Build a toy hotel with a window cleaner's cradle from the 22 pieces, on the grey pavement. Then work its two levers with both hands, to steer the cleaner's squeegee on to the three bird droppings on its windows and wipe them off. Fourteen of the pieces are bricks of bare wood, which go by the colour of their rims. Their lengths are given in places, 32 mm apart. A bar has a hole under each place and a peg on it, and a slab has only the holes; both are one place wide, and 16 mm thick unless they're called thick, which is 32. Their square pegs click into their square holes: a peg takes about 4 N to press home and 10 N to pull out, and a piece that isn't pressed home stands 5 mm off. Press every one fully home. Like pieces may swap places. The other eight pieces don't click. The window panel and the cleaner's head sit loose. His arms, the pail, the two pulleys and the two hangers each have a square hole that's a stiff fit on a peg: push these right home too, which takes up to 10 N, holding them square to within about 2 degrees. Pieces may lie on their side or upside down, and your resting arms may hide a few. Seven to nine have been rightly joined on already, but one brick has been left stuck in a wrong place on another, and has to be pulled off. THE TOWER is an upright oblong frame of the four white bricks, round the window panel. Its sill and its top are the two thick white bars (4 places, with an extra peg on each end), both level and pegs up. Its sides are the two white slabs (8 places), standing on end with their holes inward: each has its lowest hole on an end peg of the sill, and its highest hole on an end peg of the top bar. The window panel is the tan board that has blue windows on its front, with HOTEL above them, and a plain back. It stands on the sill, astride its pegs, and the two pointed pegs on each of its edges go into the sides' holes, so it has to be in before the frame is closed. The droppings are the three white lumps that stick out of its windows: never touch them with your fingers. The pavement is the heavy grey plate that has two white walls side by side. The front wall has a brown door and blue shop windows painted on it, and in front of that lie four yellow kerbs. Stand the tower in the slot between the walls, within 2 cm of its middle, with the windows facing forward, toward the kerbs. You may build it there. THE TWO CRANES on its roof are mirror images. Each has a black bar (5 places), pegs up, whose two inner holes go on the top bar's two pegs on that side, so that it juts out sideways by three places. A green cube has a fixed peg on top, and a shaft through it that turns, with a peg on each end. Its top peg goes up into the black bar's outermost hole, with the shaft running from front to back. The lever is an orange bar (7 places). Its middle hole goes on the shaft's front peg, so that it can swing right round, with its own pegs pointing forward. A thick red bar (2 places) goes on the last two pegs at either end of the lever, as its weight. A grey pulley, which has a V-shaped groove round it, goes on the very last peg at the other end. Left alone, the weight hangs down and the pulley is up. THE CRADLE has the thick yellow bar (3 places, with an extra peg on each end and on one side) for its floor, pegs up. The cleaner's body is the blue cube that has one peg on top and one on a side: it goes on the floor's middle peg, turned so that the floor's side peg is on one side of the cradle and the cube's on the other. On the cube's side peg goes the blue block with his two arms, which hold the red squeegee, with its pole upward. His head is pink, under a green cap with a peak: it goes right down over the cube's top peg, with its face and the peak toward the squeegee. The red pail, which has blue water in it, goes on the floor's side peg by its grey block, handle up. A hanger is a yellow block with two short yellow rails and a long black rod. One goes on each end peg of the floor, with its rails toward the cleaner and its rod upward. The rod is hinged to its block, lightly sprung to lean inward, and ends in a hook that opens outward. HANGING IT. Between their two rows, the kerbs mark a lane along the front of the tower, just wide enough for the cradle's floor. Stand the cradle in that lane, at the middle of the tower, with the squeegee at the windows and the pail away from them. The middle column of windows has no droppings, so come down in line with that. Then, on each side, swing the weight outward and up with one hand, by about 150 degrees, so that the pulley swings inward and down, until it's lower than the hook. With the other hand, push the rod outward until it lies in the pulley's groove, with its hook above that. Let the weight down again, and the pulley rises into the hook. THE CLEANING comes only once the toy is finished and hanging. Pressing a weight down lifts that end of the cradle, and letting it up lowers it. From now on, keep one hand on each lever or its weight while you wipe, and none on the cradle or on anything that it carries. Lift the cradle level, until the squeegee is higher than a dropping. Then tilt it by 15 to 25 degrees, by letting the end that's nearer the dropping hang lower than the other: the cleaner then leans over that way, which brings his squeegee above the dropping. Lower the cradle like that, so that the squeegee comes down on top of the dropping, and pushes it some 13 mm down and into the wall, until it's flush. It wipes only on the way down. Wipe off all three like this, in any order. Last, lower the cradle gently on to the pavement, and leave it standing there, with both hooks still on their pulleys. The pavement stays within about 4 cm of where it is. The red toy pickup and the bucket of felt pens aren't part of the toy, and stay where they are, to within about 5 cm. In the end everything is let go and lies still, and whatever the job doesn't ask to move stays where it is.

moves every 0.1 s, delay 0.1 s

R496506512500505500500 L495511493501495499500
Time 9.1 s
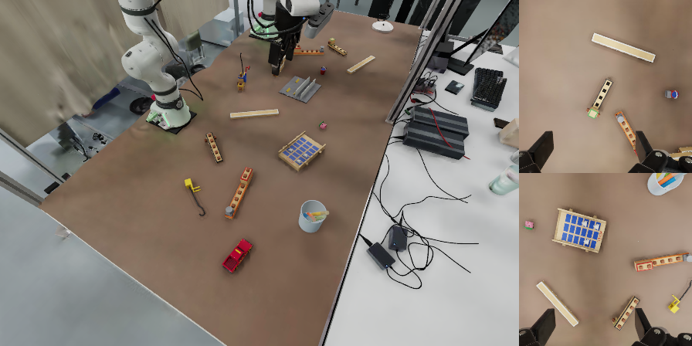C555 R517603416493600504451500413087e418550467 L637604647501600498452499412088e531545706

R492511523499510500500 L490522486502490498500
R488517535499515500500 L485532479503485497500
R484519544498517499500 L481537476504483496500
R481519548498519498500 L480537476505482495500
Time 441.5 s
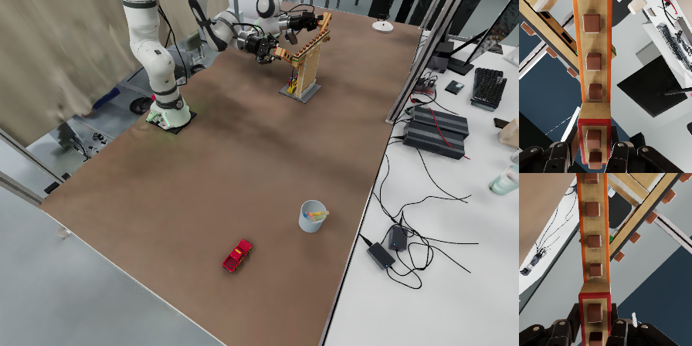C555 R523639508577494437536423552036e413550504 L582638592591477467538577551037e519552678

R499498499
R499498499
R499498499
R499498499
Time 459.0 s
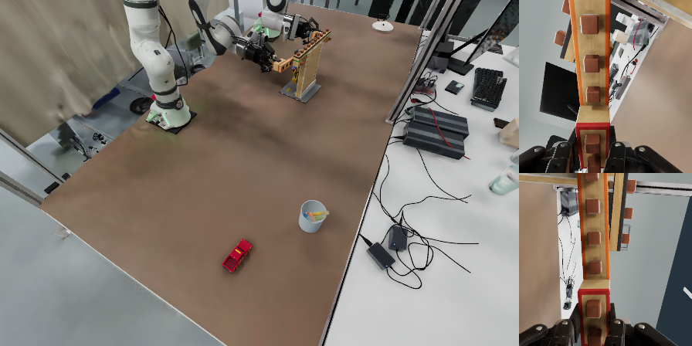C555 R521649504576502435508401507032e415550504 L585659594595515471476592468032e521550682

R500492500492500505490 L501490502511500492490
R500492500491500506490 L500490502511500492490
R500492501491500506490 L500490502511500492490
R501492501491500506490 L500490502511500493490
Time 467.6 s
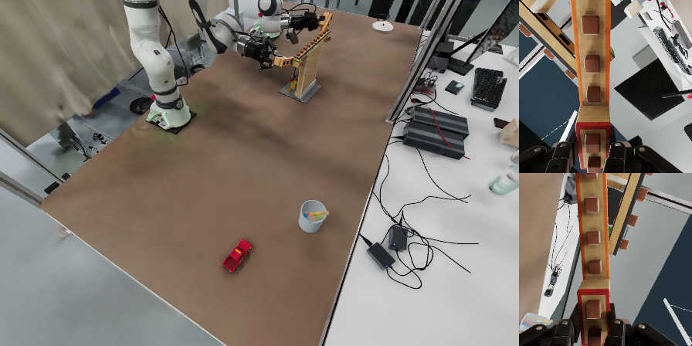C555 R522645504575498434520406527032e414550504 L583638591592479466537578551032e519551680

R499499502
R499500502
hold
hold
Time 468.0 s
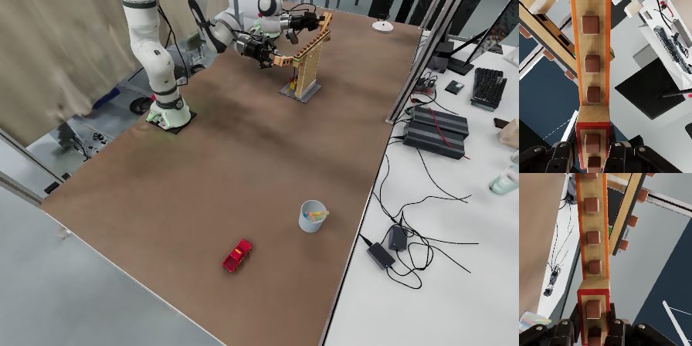C555 R522644504576498435522406527032e414550504 L583638591592479466537577552032e519551679

hold
hold
hold
hold
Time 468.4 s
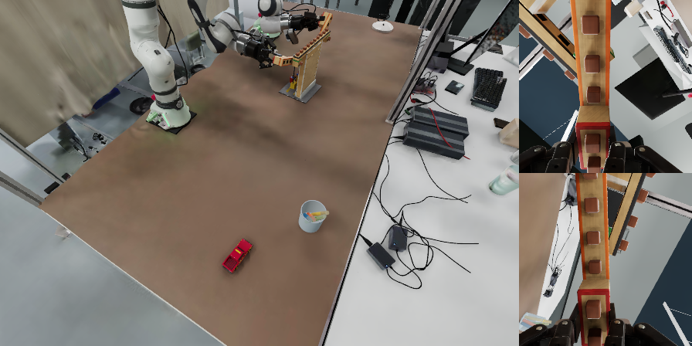C555 R521644505576499435522406528032e413550503 L583638591592479466537577552032e519551679

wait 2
R500499501
R500498501498500501490 L501500501
R500497502496500502490 L501500501499499501490
R501495502494500504490 L500501501
R501494503492500505490 L500501502498499501490
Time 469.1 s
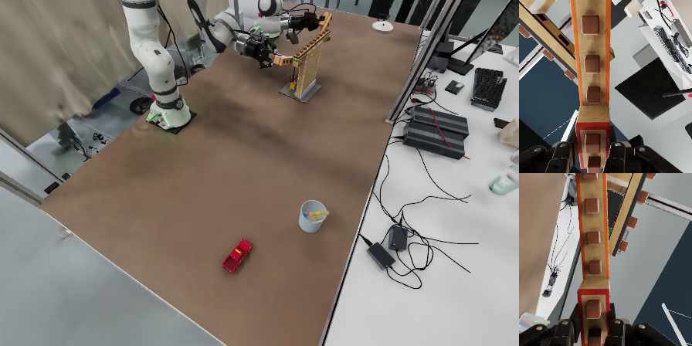C555 R521644505577498436523407529032e413550503 L583638591592479466537577552032e519551679

R500494503492500505490 L500501502
R500494503491500505490 L500502502497499501490
R500494503491500504490 L500502503496499502490
R500494503491501504490 L499503503496499502490
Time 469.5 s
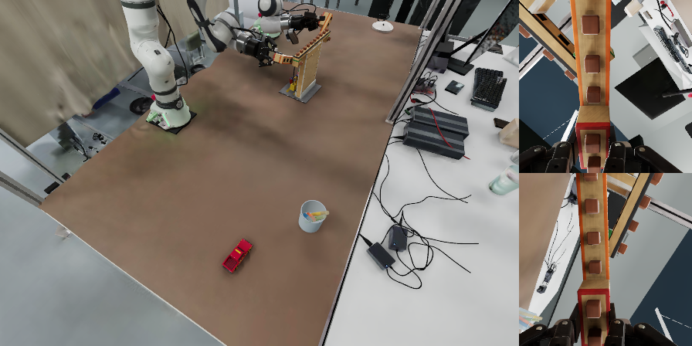C555 R522642506577498436527411536032e412549503 L583638591592479466537577552032e519551679

R500494503491501504490 L499503504495499502490
R500494504491501505490 L499503504495499502490
R501494503491501505490 L499503504495499503490
R501494503492501504490 L499503504496499503490
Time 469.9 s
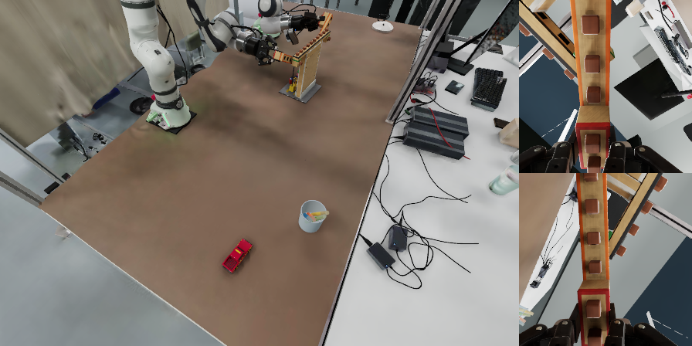C555 R522641507578497437531415542032e412549503 L584638592592478467537579550032e519551679

R501495502493502503490 L499503503496499503490
R501496501494502502490 L498502503497499502490
R501497501495502502490 L498501502
R501497501495502502490 L498500502499499500490
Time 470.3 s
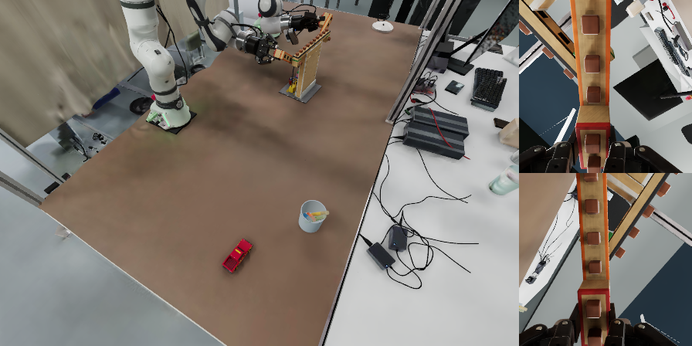C555 R522640507578496437533418547032e411549503 L584639592592479467536580548032e519551679

R501496501495502502490 L498499501501499499490
R501496501495502502490 L497498501
R501496501495502502490 L497498500503499498490
R501496501494502502490 L497497500504499497490
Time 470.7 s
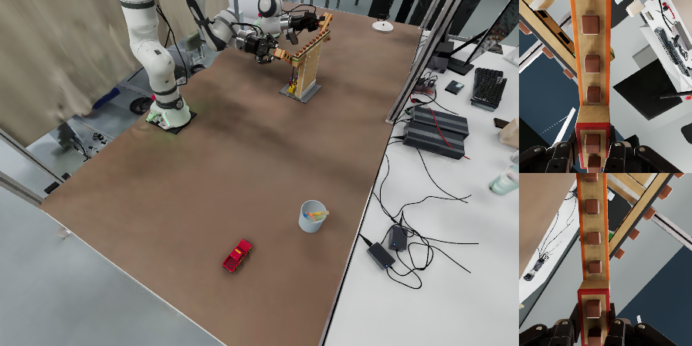C555 R522639508578496438535420549032e411549503 L583639592592479467536580548032e519551678

R501496501494502502490 L497496499505499497490
R501496501495502502490 L497496499505499497490
R501496501495502502490 L497497499505499497490
R501497500496502501490 L498497499504500497490
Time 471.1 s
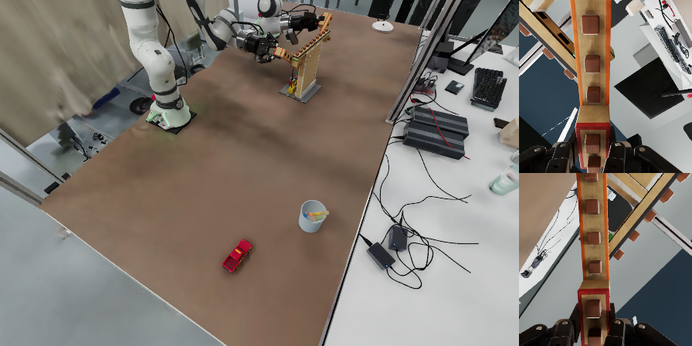C555 R523639508578496438537423552032e411549503 L583638592592478467537578550032e519551678

R501498500497502501490 L498498499503500498490
R501498499 L498498499503500498490
R501498499 L498498499503500498490
L499498500502500498490
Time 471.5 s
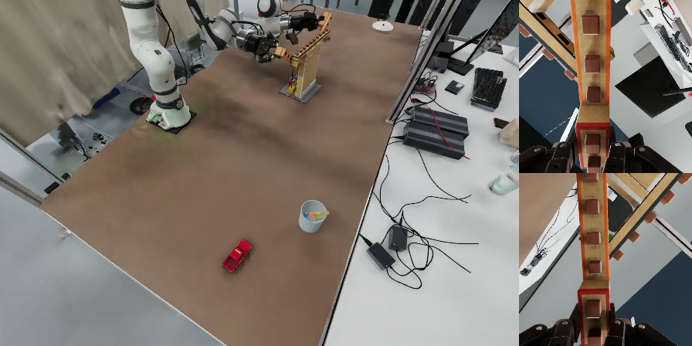C555 R523638509578495438538425553032e411549503 L583638592592477467537577551032e519551678

hold
hold
hold
hold
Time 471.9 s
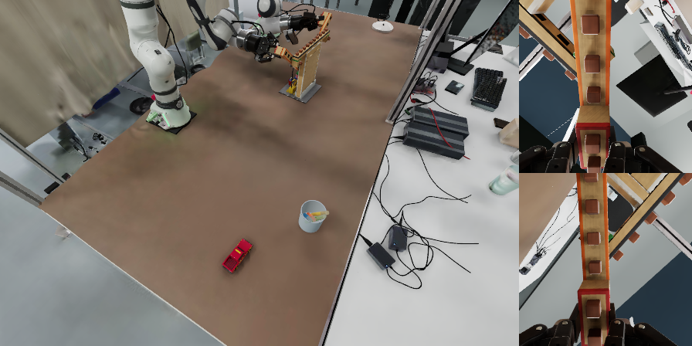C555 R523638509578495438539425554032e411549503 L583637592592477467538576553032e519551678

hold
hold
hold
hold
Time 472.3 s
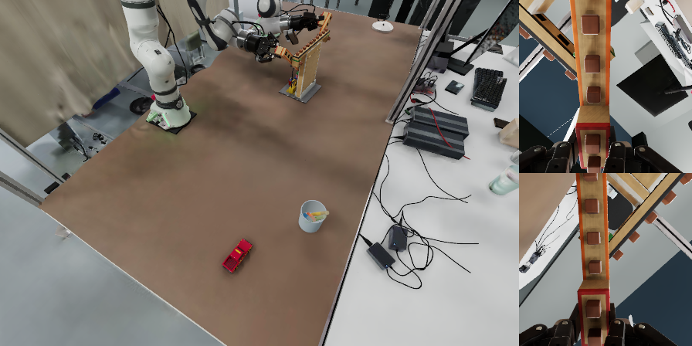C555 R523638509577494437539426554032e412549503 L582637592591477467539576553032e519552678

hold
hold
hold
hold
R499500500501499500520 L501501500500500501520
